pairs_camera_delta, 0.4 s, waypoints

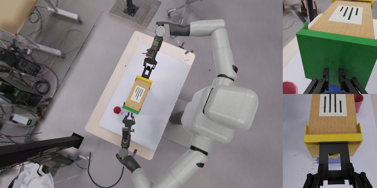R 47 -175 1046, -30 83 48, -93 -36 5, 36. L -80 143 1064, 12 -93 35, 99 13 -2, 16. Camera 1240, 0 -19 -98

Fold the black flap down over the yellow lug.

R: position x=+2 y=+0 z=+26 rotation rx=-5.1 ry=-1.8 rz=+0.0 grip=+1 | L: position x=+0 y=+0 z=+0 grip=+1
